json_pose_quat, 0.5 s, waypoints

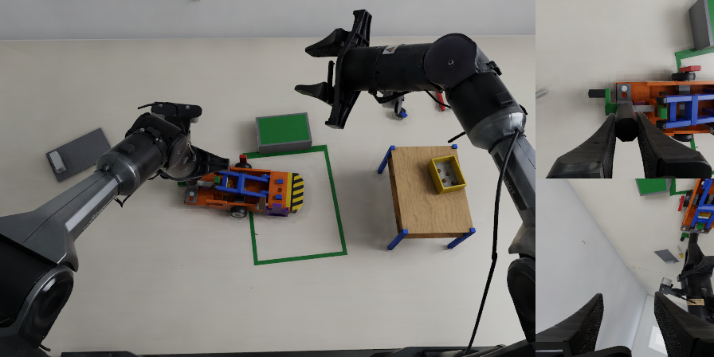R 420 -71 300, 43 68 -59, -90 28 -34, 54. L 358 140 100, 26 -1 -96, -9 -100 -1, 22. Camera 3 3 850, 41 -1 -91, -2 -100 0
{"right": {"position": [0.420, -0.071, 0.300], "rotation": [0.437, -0.587, 0.670, 0.128], "gripper": 0.054}, "left": {"position": [0.358, 0.140, 0.100], "rotation": [0.000, -0.990, 0.047, -0.132], "gripper": 0.022}}

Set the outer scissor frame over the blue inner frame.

{"right": {"position": [0.440, -0.120, 0.361], "rotation": [0.534, -0.537, 0.649, 0.076]}, "left": {"position": [0.389, 0.114, 0.101], "rotation": [-0.029, -0.961, 0.245, -0.127], "gripper": 0.000}}
